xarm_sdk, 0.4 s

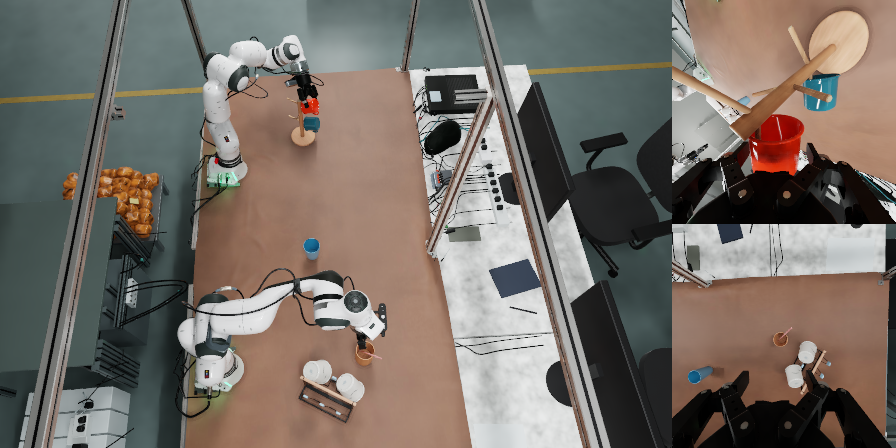R 572 -524 492, 11 2 -99, -2 -100 -2, 89. L 437 706 273, 26 -74 -62, 52 65 -56, 89. Camera 449 -1000 2271, 3 46 -89, 100 -6 0
right.set_servo_cartesian([572.0, -524.2, 492.1, -179.0, -6.2, -1.2])
right.set_gripper_position(850)
left.set_servo_cartesian([436.5, 706.0, 273.4, -137.7, 33.4, 168.0])
left.set_gripper_position(847)

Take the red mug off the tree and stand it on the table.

right.set_servo_cartesian([572.0, -524.2, 492.1, -179.0, -6.3, -1.2])
left.set_servo_cartesian([434.3, 703.8, 274.1, -138.2, 35.0, 168.6])
left.set_gripper_position(846)
